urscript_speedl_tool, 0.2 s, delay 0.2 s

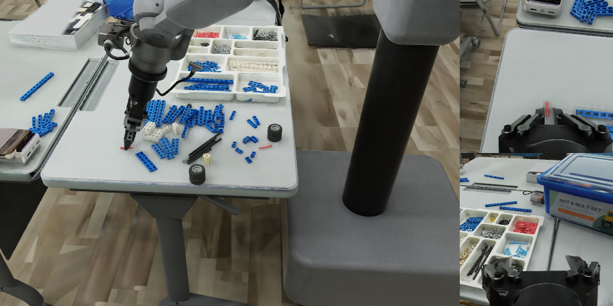R 121 446 1263, -79 60 -14, -17 1 99, 88. L -209 557 694, -34 94 -3, -8 0 100, 12. Camera 568, 0 64 77, 100 0 0

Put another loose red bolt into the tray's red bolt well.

speedl(in_tool([0.000, 0.000, 0.000, 0.00, 0.00, 0.00]), a=5) # right
rq_move(0) # right
speedl(in_tool([0.009, 0.002, -0.006, 0.00, 0.00, 0.00]), a=5) # left
rq_move(219) # left
